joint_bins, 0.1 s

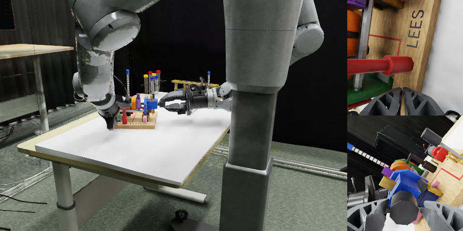R joints -117 -61 76 -79 82 -8 41, 338 -196 76, 89 45 -9, 15 -47 -87, 40. L joints 35 -73 9 -54 21 -18 -14, 475 -69 26, 23 -65 -73, -46 58 -67, 0. Camera -139 736 389, 41 -85 -32, -90 -43 0

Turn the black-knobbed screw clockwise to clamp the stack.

127 128 129 127 94 104 116 132 128 128 128 128 128 128 128 0
